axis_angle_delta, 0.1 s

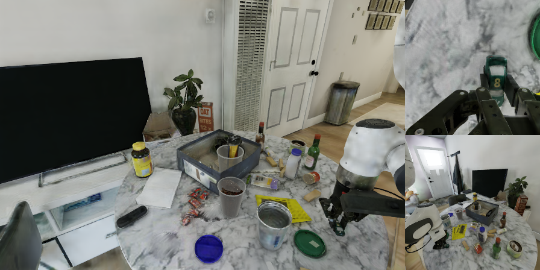R 280 11 40, -1 1 -100, 83 56 0, 26. Camera 263 606 579, 65 -62 -44, -70 -71 -3

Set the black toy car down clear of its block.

position: 0.9 -0.5 -2.1; rotation: -0.66 -0.57 0.49 1.3; gripper: 0.0
